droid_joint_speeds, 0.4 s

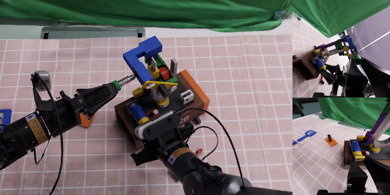R joints 45 107 -50 30 -26 -21, 361 21 92, 73 47 -50, 54 -84 0, 31. L joints -5 90 -41 62 -64 -108, 363 97 244, 56 -83 -2, -32 -23 92, 20. Camera -1 14 861, 49 1 -87, 3 -100 0

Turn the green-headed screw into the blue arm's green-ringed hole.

[0.00, 0.00, 0.00, 0.00, 0.00, 0.00, 0.75, -0.03, 0.12, -0.11, 0.02, -0.06, -0.01, 1.00]
